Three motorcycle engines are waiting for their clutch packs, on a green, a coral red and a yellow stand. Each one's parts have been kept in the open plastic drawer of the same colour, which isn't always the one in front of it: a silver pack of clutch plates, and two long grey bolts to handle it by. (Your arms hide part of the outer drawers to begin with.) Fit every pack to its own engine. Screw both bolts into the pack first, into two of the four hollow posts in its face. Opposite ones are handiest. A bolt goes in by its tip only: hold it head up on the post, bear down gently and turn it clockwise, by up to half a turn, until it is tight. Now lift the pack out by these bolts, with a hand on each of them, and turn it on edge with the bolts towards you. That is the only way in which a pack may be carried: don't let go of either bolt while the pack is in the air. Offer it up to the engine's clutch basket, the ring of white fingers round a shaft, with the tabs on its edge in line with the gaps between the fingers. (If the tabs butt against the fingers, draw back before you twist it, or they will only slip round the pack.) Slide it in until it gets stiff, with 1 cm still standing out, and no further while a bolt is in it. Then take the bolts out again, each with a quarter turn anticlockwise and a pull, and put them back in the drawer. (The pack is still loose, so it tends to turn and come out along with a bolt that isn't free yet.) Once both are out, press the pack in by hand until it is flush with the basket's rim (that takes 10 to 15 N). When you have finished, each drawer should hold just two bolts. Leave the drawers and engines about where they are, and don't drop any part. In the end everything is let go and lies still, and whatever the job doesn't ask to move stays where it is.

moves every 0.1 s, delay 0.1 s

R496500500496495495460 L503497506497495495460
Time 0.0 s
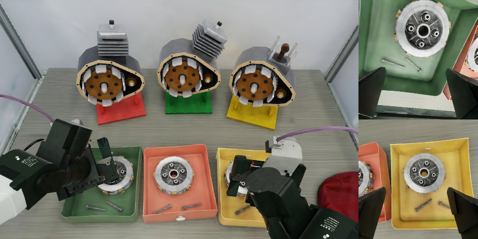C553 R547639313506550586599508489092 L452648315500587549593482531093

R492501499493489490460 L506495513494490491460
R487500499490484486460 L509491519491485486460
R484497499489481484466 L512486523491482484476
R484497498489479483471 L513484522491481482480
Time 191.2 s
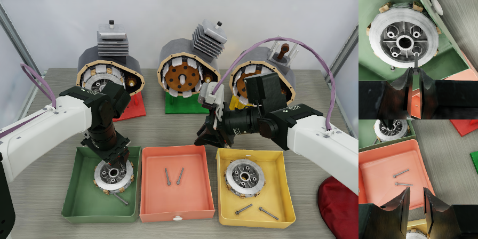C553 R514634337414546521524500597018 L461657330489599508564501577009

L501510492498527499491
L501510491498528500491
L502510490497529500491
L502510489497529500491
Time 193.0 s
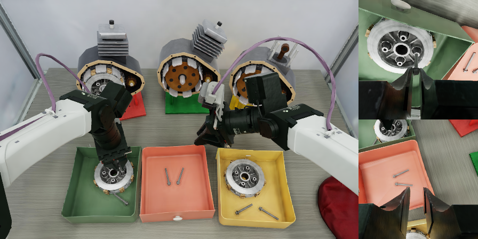C553 R514633337414546521524500597018 L462657330494599516594500533009

L501509487494503500491
L501509487494503500491
L501509487494511500491
L501509487494518500491
L501509488495525501491
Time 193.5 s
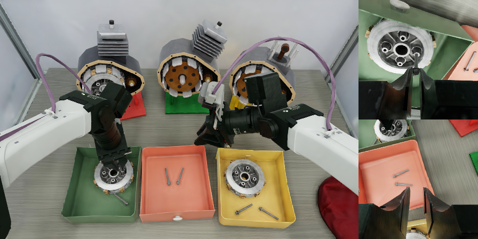C553 R514633337414546521524500597018 L462657330495598517596500528009

L500509488495529501491
L500509488495531502491
L500509488495531501491
L500509488495532502491
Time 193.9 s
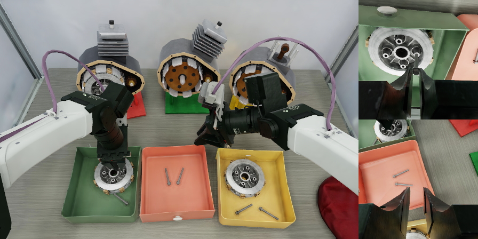C553 R514633337414546521524500597018 L462657330498598518600501503009

L500509488494532501491
L499509488494532502491
L499509488494532502491
L499509488494532502491
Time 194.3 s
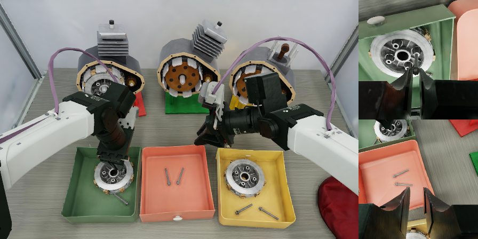C553 R514633337414546521524500597018 L462657330502598519598503479009

L499509488494532502491
L498509489494531502491
L498508489494531502491
L498507489494531502491
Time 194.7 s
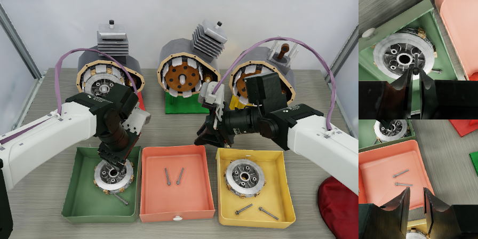C553 R514633337414546521524500597018 L463658330505598518587504451009

L498507489494531502491
L497506489494531502491
L497505489495530502491
L497505489495530502491
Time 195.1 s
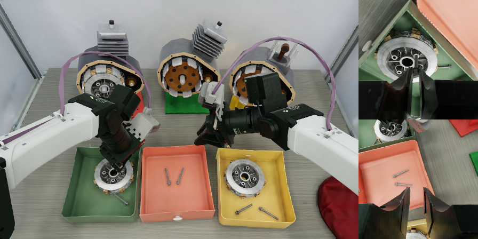C553 R514633337414546521524500597018 L463658329509598515568505426009

L497504489495530502491
L497503489495530502491
L497503489495531502491
L497503489495531502491
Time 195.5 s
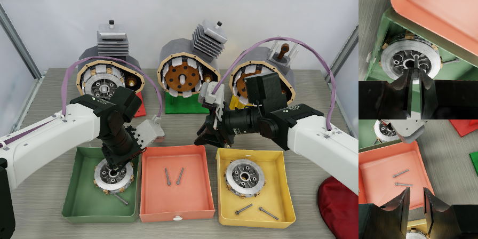C553 R514633337414546521524500597018 L463659329512598513548506413009

L497503489495531503491
L497503489496531503491
L497503490496531503491
L497503490496532502491
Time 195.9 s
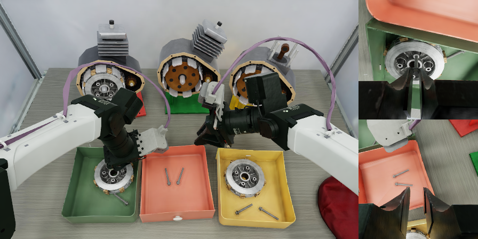C553 R514633337414546521524500597018 L463659329513599510523507403009

L497503490496532502491
L497503490496533502491
L498503490496533502491
L498503490496533502491
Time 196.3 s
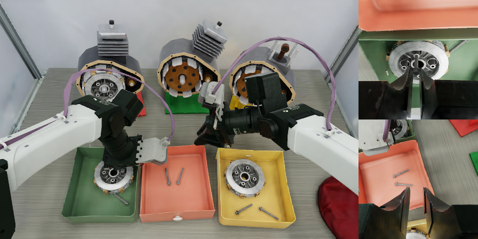C553 R514633337414546521524500597018 L463659328514599506492507401009

L498503490496533502491
L498503490496533502491
L498503490496533502491
L498503490496533502491
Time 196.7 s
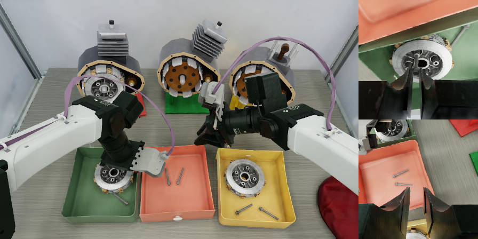C553 R514633337414546521524500597018 L462659328514599503468507406009

L498503490496533502491
L497503491496533502491
L497503491497533502491
L498503491496524501491
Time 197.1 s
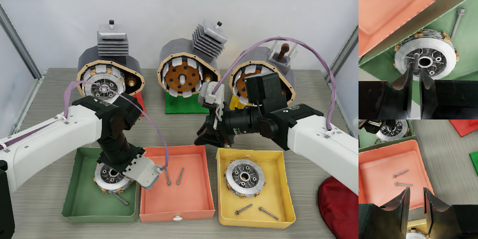C553 R514633337414546521524500597018 L462659328512599499440506420009

L498503491496516501491
L498502491496509501491
L498502491496506501491
L498501491496504500514
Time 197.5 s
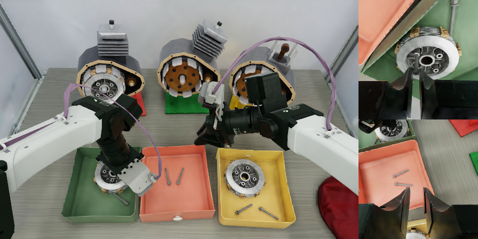C553 R514633337414546521524500597018 L462659328511599497431506428009

L498500491496503500514
L498499491496502500513
L500497495
L499490498
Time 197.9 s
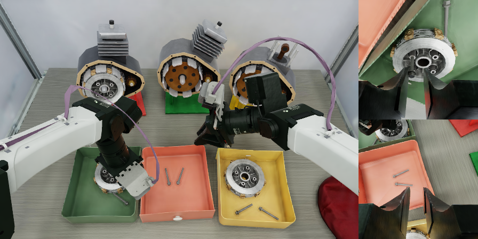C553 R514633337414546521524500597018 L461660326510599495429504430022

L498484499
L497475500
L497467501499497499500
L497471501499497499500
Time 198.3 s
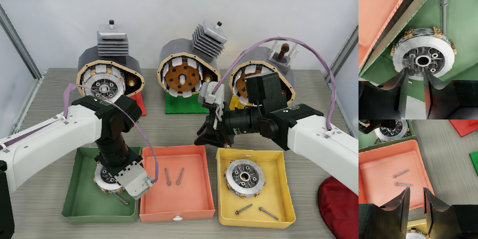C553 R514633337414546521524500597018 L461657326510599494427503431022

L498478500500497499500
L498485500500497499500
L500487503502497498500
L500487506503497497500
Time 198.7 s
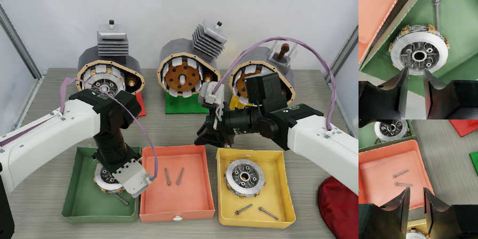C553 R514633337414546521524500597018 L461655325508599491427500431022

L501487507503497497500
L501488507503497497500
L501490505503497498500
L500493502502498498500
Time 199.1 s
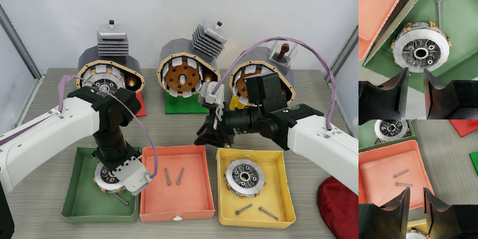C553 R514633337414546521524500597018 L461653326509599492428501431022

L500495500
L501496500
hold
hold
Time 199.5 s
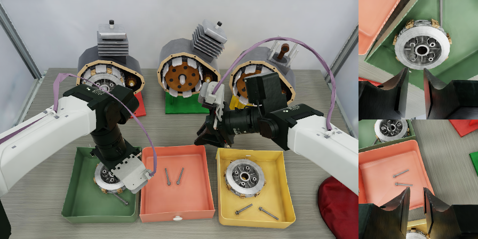C553 R514633337414546521524500597018 L461651326511599494429503430022

hold
hold
L501502501500494500509
L502504502500487499509
L502505503499481499507
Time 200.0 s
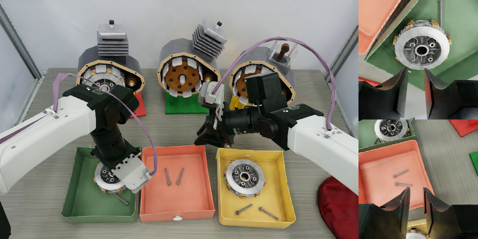C553 R514633337414546521524500597018 L461651326511599494431503428027

L504506505500478498500
L504507507500477498500
L505508509500476498500
L505509509500475498500
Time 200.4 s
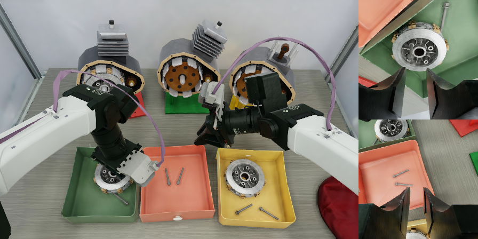C553 R514633337414546521524500597018 L461651326513599496448503415031

L505511509500475498500
L505514508500479498500
L504517508500484499500
L504520507499487499500
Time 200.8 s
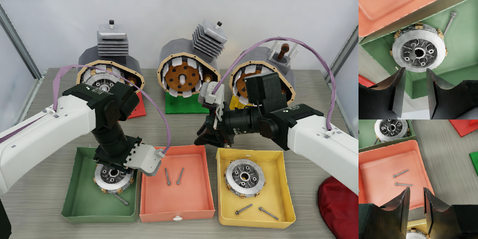C553 R514633337414546521524500597018 L462651327515599499465504407031

L502520505499491500500
L501519502498494500500
L500517501498497500500
L500515501
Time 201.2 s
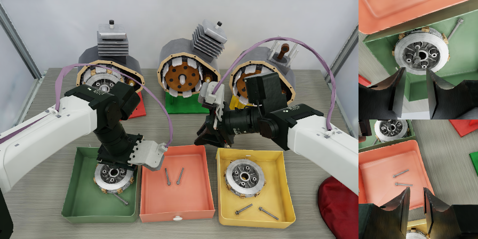C553 R514633337414546521524500597018 L463653328516599501473506404031

L500515501
L500515500
L500513500
L500509500
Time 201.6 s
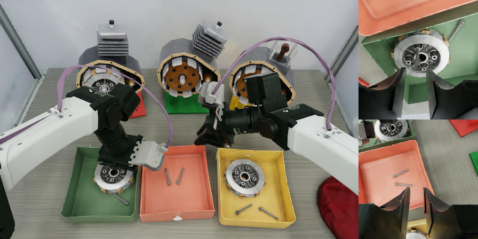C553 R514633337414546521524500597018 L463655328516599500474504404031

L501503501
hold
hold
hold
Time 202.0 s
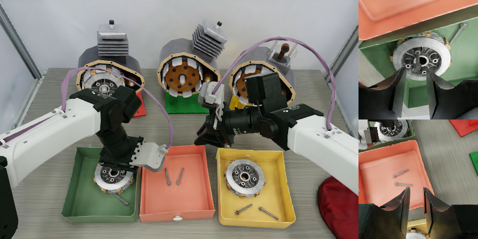C553 R514633337414546521524500597018 L463656328516599500474504404031

hold
L501501498
L503504497
L504506497
L505507497
L504508499
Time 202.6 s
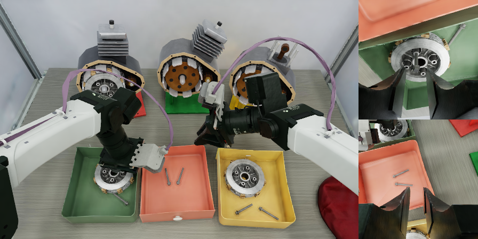C553 R514633337414546521524500597018 L463658328516599499475503403031

L505508498
L505506499
L505503499
L505501499
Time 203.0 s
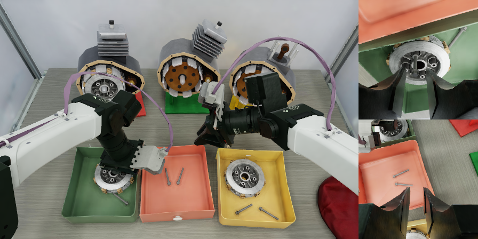C553 R514633337414546521524500597018 L463659328516599500476504403031

L505501499
L504501498
L504501498
L504501498
L503501499
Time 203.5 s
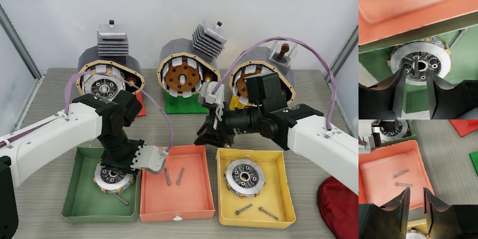C553 R514633337414546521524500597018 L463659328516599500475504403031

L502501499
hold
hold
hold
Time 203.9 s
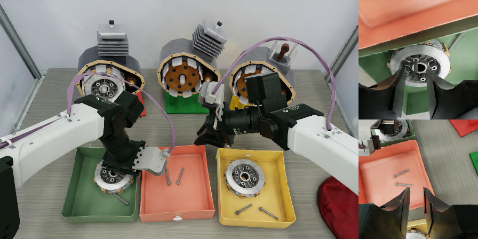C553 R514633337414546521524500597018 L464660327516599500474504403031

L500500500500501501469
L500500500500501501469
L499500500500501500479
L499500500500501500491
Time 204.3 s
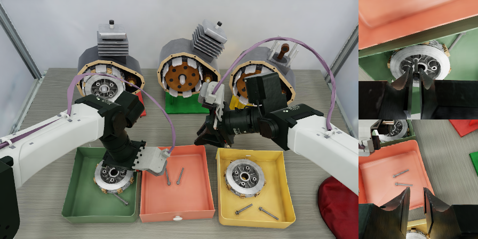C553 R514633337414546521524500597018 L464660327516599500474504403009

L499500500500501500491
L499500500500500500491
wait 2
L499501500
L499502500
L494503499500504501491
L488502498500507501491
L483502497500510501491
L480503495500513501491
L477503495500514501491
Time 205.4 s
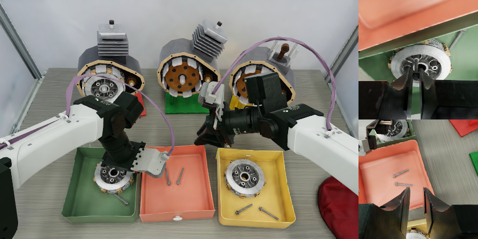C553 R514633337414546521524500597018 L463660327518598499467505406009

L474503494500514502491
L471503494500513503491
L470503494499513504491
L468503495499512504491
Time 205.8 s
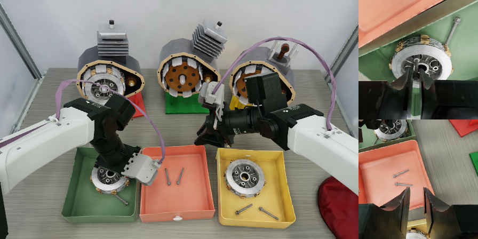C553 R514633337414546521524500597018 L460660326520598498455507411009

L468503494499512505491
L471503494499509505491
L475503495499505506491
L479501495498502506514
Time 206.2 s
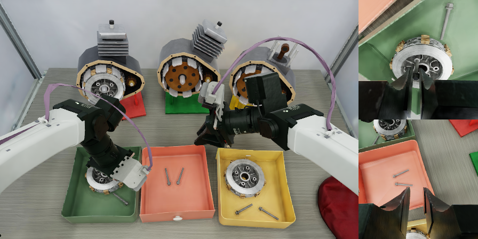C553 R514633337414546521524500597018 L457660325521598497447509416009

L481499496498500506514
L481499496498500506513
L485499496498499505500
L488493498499500504500
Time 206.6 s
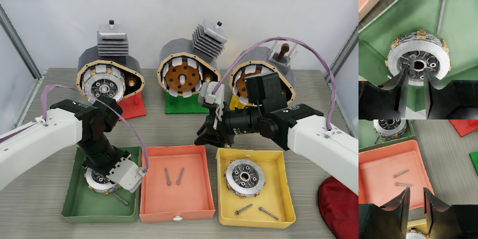C553 R514633337414546521524500597018 L454660325518598496445507417022

L488487498499499504500
L487478499499499504500
L486469500499499504500
L486472499499499503500
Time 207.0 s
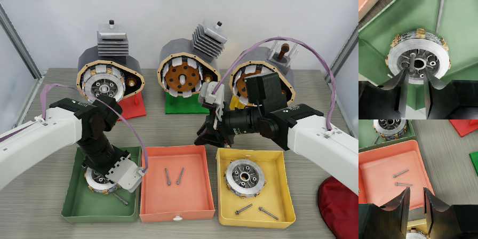C553 R514633337414546521524500597018 L454658325517598496445506417022

L487480498
L489487497
L491488499
L492488501
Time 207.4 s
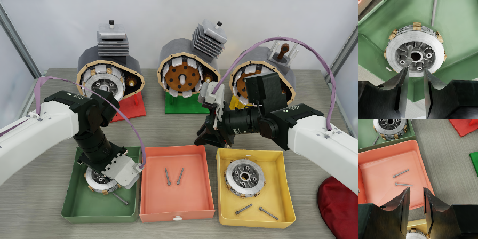C553 R514633337414546521524500597018 L453655325516598493445503417022

L493488503502499502500
L494488503503499501500
L496490503503499501500
L497494501
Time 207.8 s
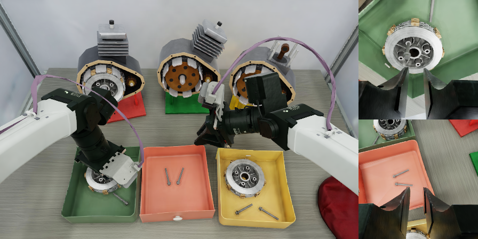C553 R514633337414546521524500597018 L451653325515599494445503416022

L499498501
hold
L501502501
L501503501
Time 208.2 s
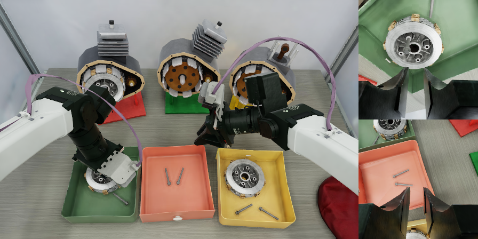C553 R514633337414546521524500597018 L451652325515599496445504416022

L501503500
L501503500
L501503500
L501503500
L501503500
L501503500
R500502495500499504513 L510498490499504499500
R501505489501499507513 L519493479499508499500
R501505487501499509509 L521491475499509499500
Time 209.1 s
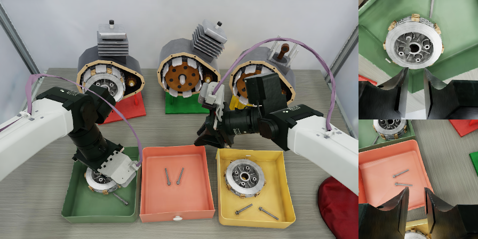C553 R514636336413545521524501597030 L451652325515599496444504417022

R500500485502498512500 L524498465499511499500
R498493487505497515500 L521507461498511498500
R497491491505496513500 L514510467498507499500
R497490495504497509500 L512516480499505498500
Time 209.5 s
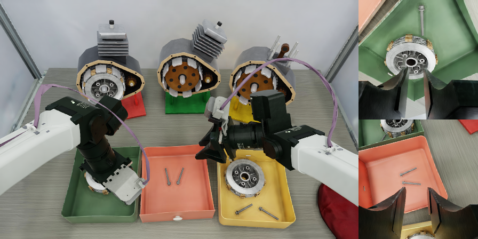C553 R515640330410538520523503597031 L457653315513599491435502424022

R496487502504497506500 L510519491501502497500
R498490501503498504500 L508522493501501497500
R499493500502499503500 L509519493501502497500
R499494500501499503500 L509515496502501497500
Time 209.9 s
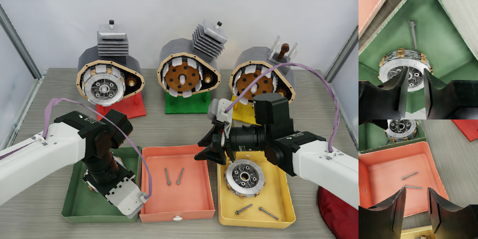C553 R515638330408534520521501598031 L458658313512599491434501425022

R500495500 L509514497501501497500
R500497499 L507513496501501497500
L507513496
L506513495
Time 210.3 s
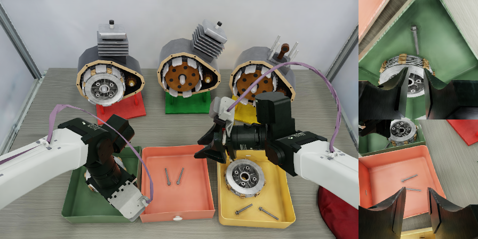C553 R514636331407532519521501598031 L458662313514599493434504425022

L507513495
R500502499 L507513494
L506512493
L505509493
